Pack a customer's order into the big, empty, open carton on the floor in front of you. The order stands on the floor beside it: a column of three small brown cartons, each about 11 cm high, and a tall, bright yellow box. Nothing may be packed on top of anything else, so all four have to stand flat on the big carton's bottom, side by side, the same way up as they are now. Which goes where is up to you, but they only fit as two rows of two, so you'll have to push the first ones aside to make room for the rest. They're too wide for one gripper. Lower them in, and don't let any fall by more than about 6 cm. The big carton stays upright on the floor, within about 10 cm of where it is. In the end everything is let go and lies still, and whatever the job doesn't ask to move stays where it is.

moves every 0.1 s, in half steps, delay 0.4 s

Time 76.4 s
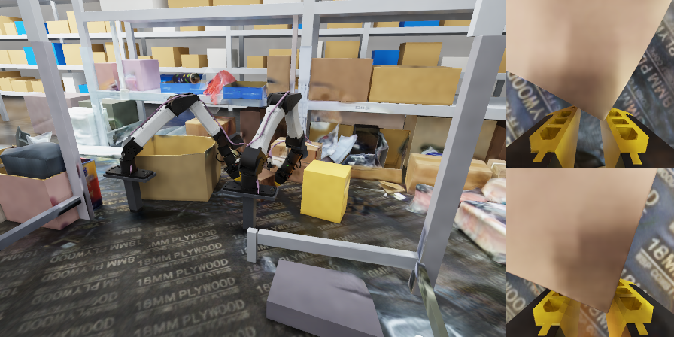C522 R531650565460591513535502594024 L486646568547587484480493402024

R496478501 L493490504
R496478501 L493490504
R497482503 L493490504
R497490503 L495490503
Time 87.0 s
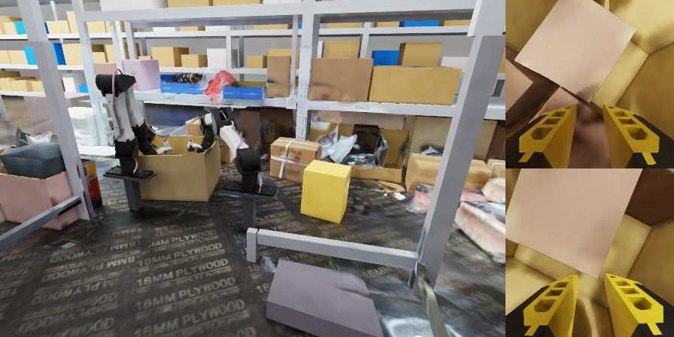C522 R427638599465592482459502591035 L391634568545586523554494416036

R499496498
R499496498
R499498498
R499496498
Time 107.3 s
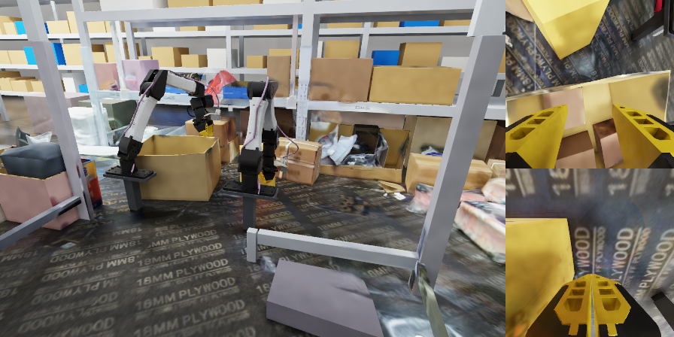C522 R517644554497600502538502408000 L443596591535587466477473406060

R496500478494496500500 L513492509505498497500
R496498486 L511490510507498496500
R496496493498496499500 L506486509507500496500
R497492497500496500500 L505484509508500498500
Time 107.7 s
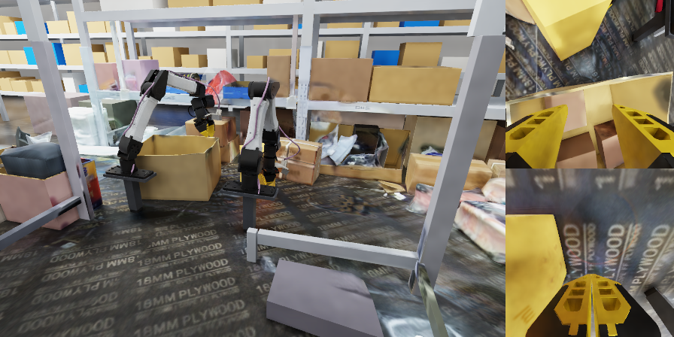C522 R517644550496600497538499408000 L445596592536587467477474406060

R498492501 L502482508510500497500
R498492501 L504482507510500497500
R498492501 L503482505510500497500
R497492497 L505482505510500497500
R496494493 L503482505508500498500
R497494495 L503482505510500497500
R497494497 L503482505510500497500
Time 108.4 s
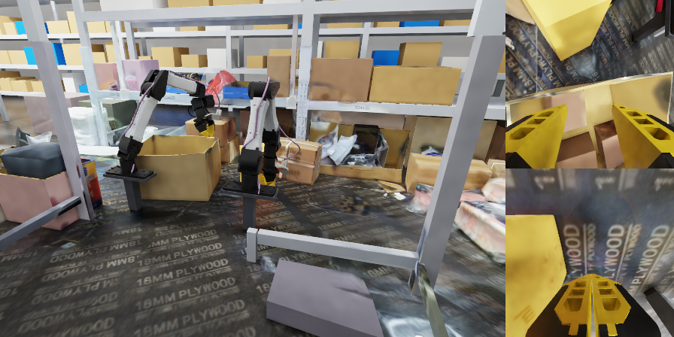C522 R517644551496600497538499408000 L445596592536587467477474406060

R498494499 L503482505508500498500
R498494501 L504486507508500498500
R500494500 L502494508
L502500508
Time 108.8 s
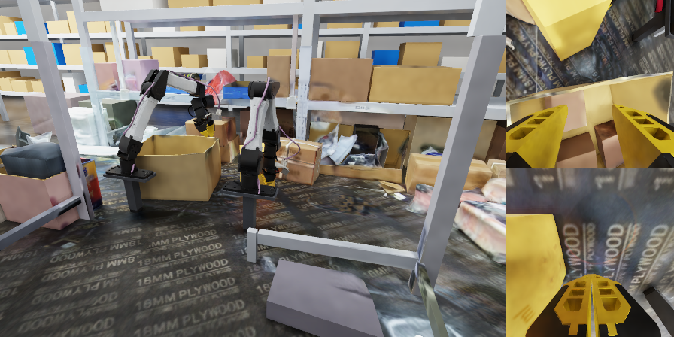C522 R517644550496600496539498408000 L444596592536587467477474406060

L502500506
R499502496 L503500503
R499502496
R499502496
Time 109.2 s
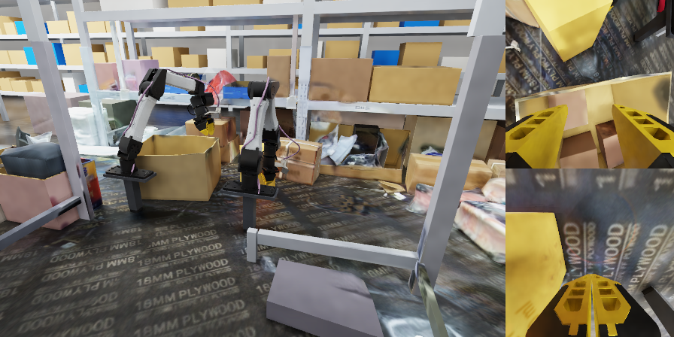C522 R517643551496600497540499408000 L444594592537588469476477406060

hold
hold
hold
hold
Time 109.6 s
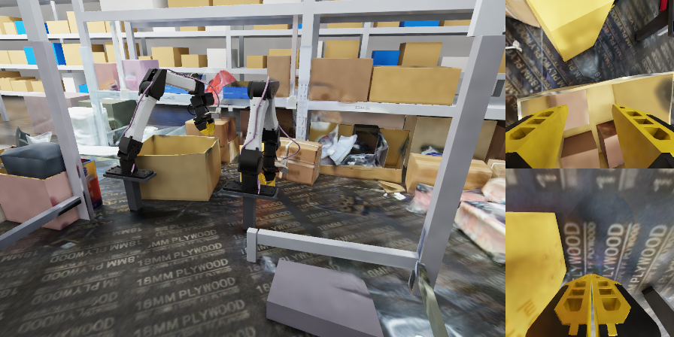C522 R517643550496600497540499408000 L445594593537588470476478405060

hold
R502494506507488504500 L510506499498502499500
R503488510514472507500 L518516497495504497500
R506480513520460511500 L524522498493506496500
R510476520524452512500 L526530495491508496500
R515472527526450512500 L528536497489508497500
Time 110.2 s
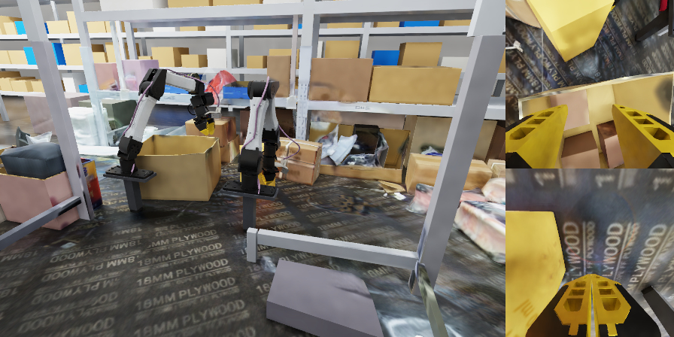C522 R517643550496600496540498408000 L445594593537588470476478405060

R517468526528448511500 L528536495489508497500
R522464529530446511500 L530534496490508494500
R527458532534446512500 L532532496490510492500
R530454533536446509500 L535532499492510492500
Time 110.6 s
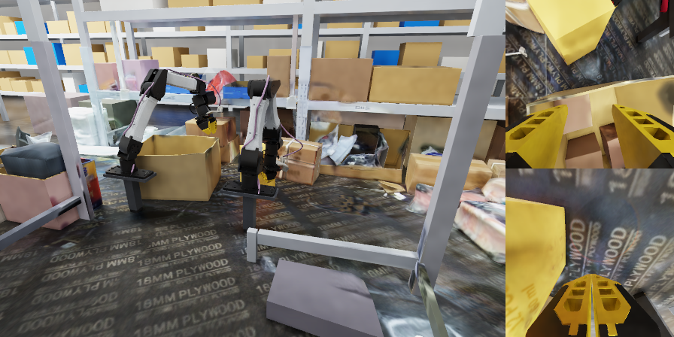C522 R518640550492600502555506417000 L448593594538588471475480405060

R530452533537448509500 L537536500491510490500
R527452532537448509500 L539538500491512490500
R525454531537448509500 L540538502493512489500
R522454529539448506500 L542538501493512489500
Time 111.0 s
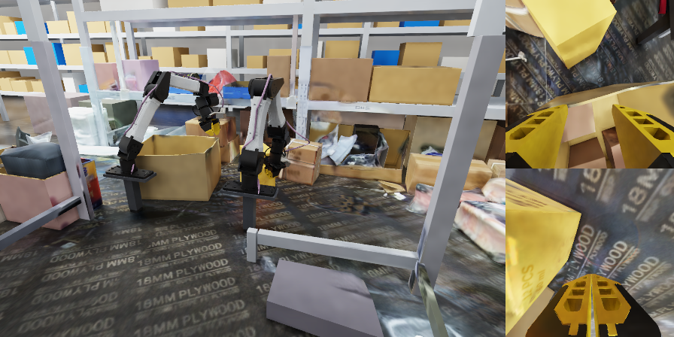C522 R522636552486598511572518433000 L452595595540587470472480406060

R518456528539448506500 L541538499493512489500
R514458527539448508500 L541538499493512489500
R512462528539450508500 L541538497493512489500
R507466527540450510500 L541540497493512489500
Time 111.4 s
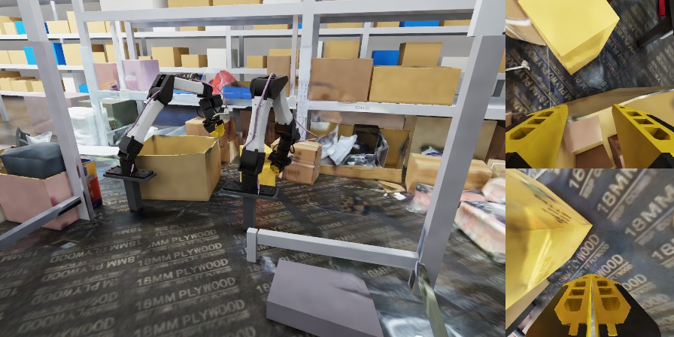C522 R528631555479595522584529454000 L457597597542585468468482407060

R502474522539452512500 L540540495493512489500
R497474521539452512500 L541542497493510489500
R497474521539452512500 L538542496493510488500
R495472522542454510514 L538542496493510488500
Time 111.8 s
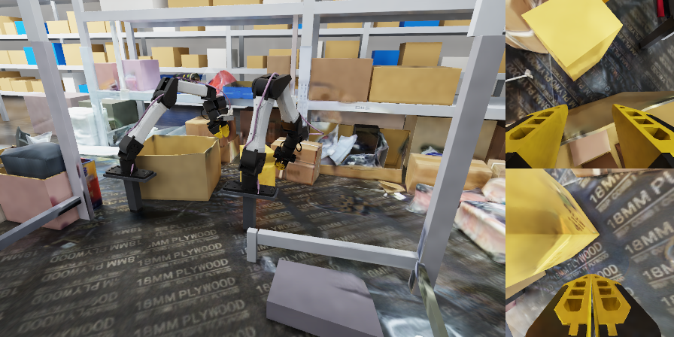C522 R531626557472591531591536478000 L463599598544583467463484408060

R494468522544454509507 L539542498494512487500
R491470521544456511516 L539542498494512487500
R489470522544458511510 L538542496495512489500
R488470524546458510523 L536542495493512489500
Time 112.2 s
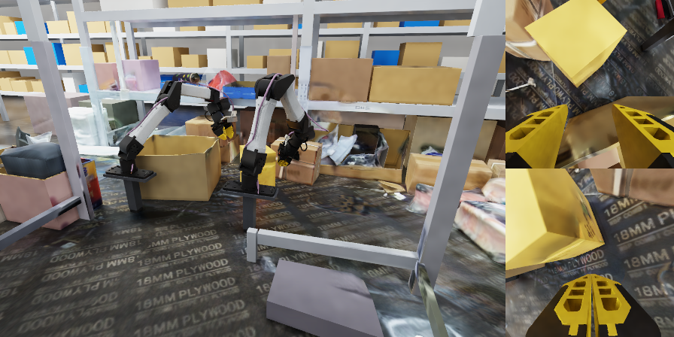C522 R533621560463585538592538505001 L468601599547581466460486410060

R485470523546460510515 L536542495493512489500
R484470525548462508523 L531544492493510489500
R484470525548462508516 L528546488492510492500
R480472526545464507522 L526544487492510492500
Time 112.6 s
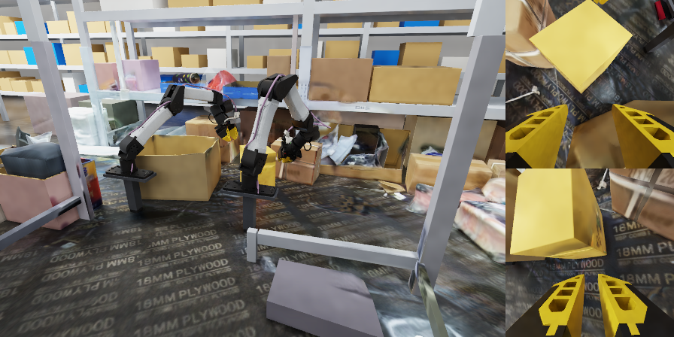C522 R534617562454577544588535531021 L474603600550579466456490411060

R481474530543466507514 L527544491494510491500
R475478530543468505508 L522544490494510493500
R473478532541468506500 L520542490494508493500
R476484525531476506500 L514538492494508493500
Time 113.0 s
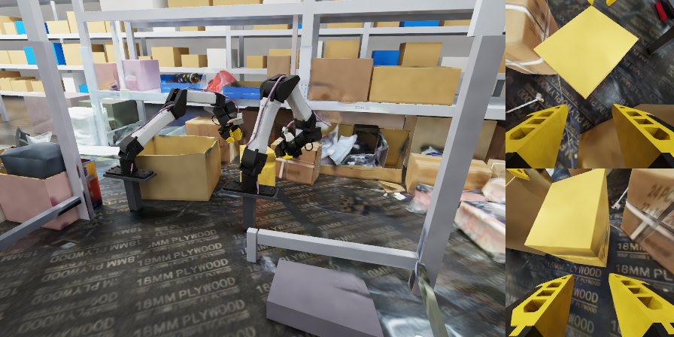C522 R532614565445568548580526554051 L479604601553577465453493412060

R478484525529480507500 L512538491493506496500
R481484524528482505500 L512538491493506496500
R486488518522486506500 L510538491493506496500
R491492515517492508500 L504532493493504498500
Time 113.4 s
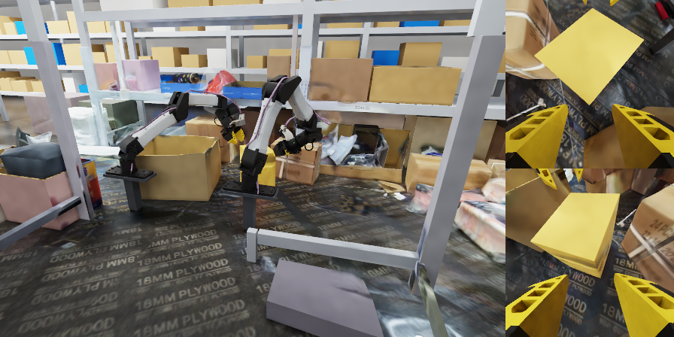C522 R531611569439561551571512570061 L482606601555576465450495413060

R494496508509498510500 L500526494494504500500
R497498505505502511500 L497520495494502500500
R499498502503504512500 L493516498494502500500
R501498502503504510500 L491514496492500502500
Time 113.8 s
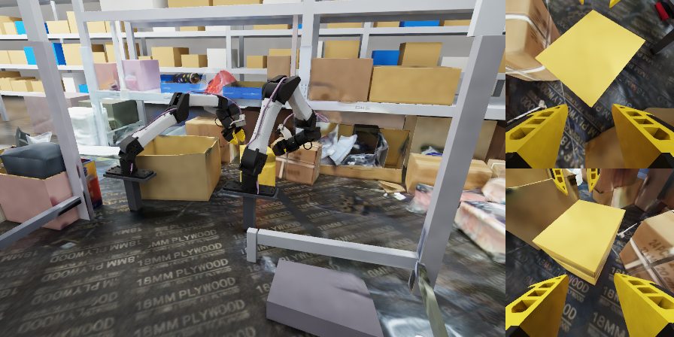C522 R529609571437558551564502577061 L483606601556575465450496414060

R501498502503504510500 L491514496492500502500
R499498502503504510500 L492514494492502502500
R499498502503502510500 L494514493494502502500
R497498503503502510500 L496516493
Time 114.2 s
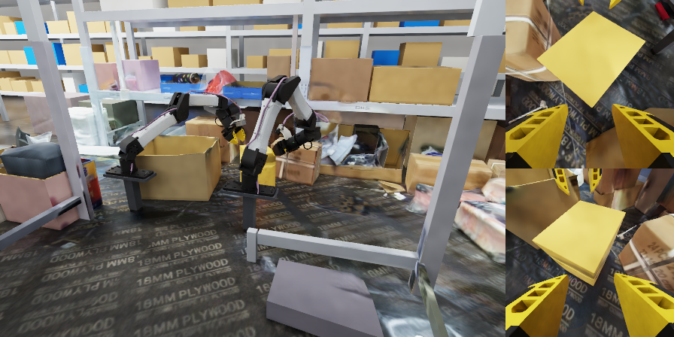C522 R529609571437558551563501577061 L483606602556575465450497414060

R497498503503502510500 L494520493494502502500
R498500501502502508500 L494520493494502502500
R498502501500502506500 L496520493494502502500
L497516495
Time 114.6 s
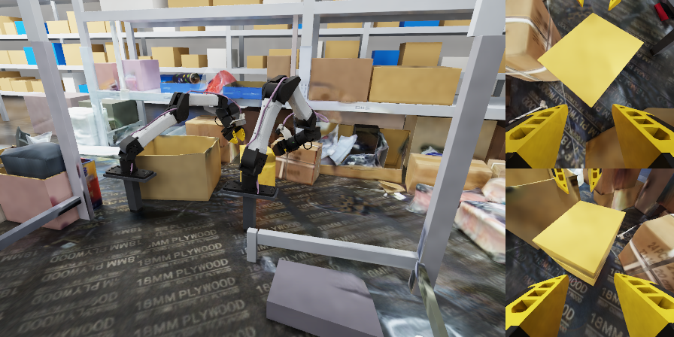C522 R529609572436557552563501577061 L483605601556575465450497414060

L497512497
L497512497
L498512499
L498512499
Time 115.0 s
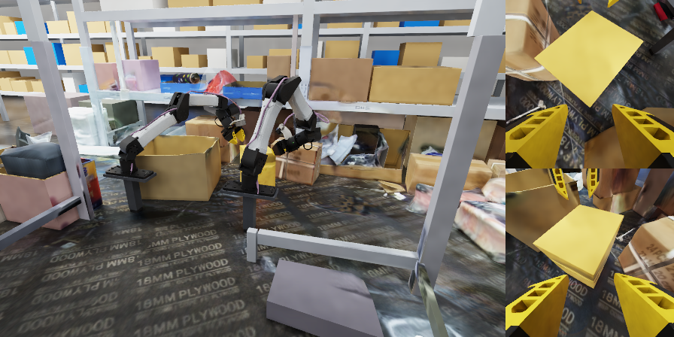C522 R529608572435555553564501577061 L482606601555575464450496414060

L498510501
L498506501
hold
hold
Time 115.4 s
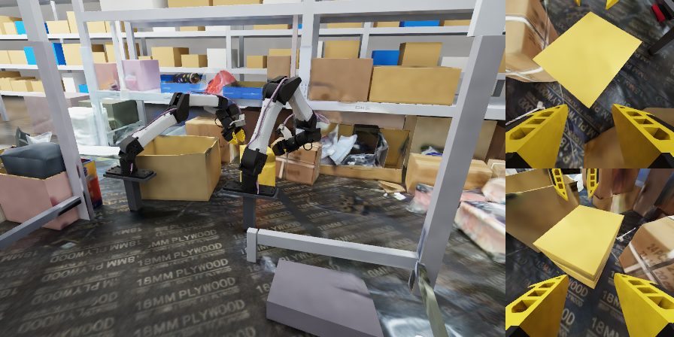C522 R529609572435554553564502577061 L482607600555575463449495414060

hold
hold
hold
hold
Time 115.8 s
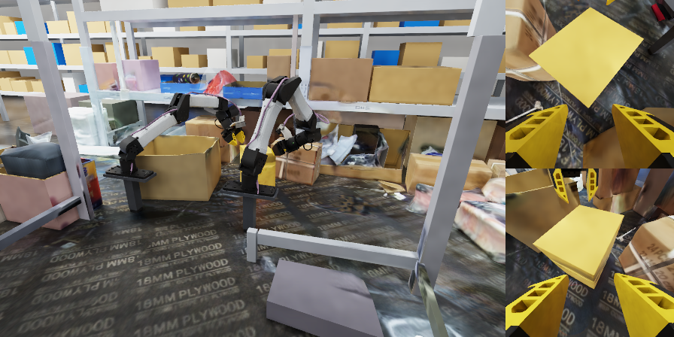C522 R529609572435554553564502577061 L482608600555575462449494414060

L501494502
L501494502
L502494501
R502526499502500501488 L502524501500498500490
R502552499503498503488 L502554501500498500490
R501574502505498505493 L501580502499496502494
R503562503507498502500 L506558509
